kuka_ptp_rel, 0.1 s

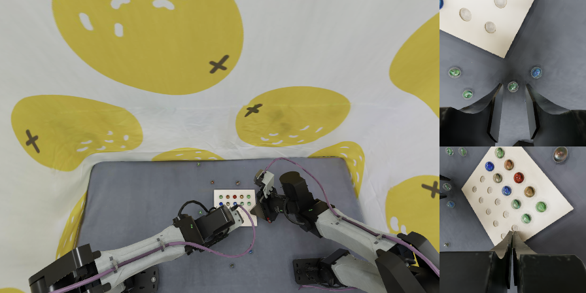R joints 28 81 22 9 -34 2, 190 -102 26, 21 74 -64, 68 -58 -46, 1. L joints -64 91 46 -29 0 0, 120 64 19, 12 -25 -96, -90 -43 0, 31. Camera 66 26 851, 41 -3 -91, -5 -100 1

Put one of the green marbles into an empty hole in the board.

R: PTP_REL {A1 0.04, A2 -0.10, A3 -0.21, A4 0.35, A5 0.06, A6 -0.03}
R: GRIP(1.9)
L: PTP_REL {A1 -0.02, A2 0.13, A3 0.11, A4 -0.21, A5 -0.29, A6 -0.23}
L: GRIP(30.3)
